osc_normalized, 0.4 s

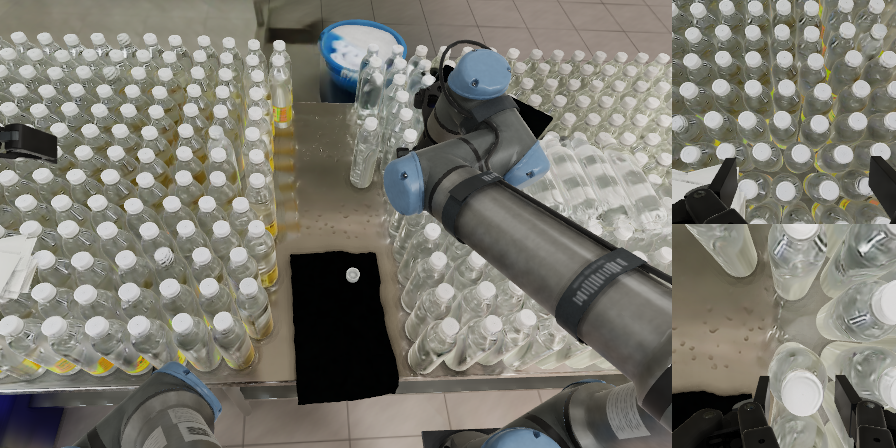R 531 -244 222, 23 0 -97, 2 -100 0, 46. L 374 364 444, 51 2 -86, 2 -100 -1, 87. Camera -3 -1 864, 54 -8 -84, -5 -100 7

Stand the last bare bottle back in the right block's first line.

[-0.003, 0.001, 0.102, 0.000, 0.000, 0.000, -0.04, 0.000, 0.000, 0.000, 0.000, 0.000, 0.000, -0.99]
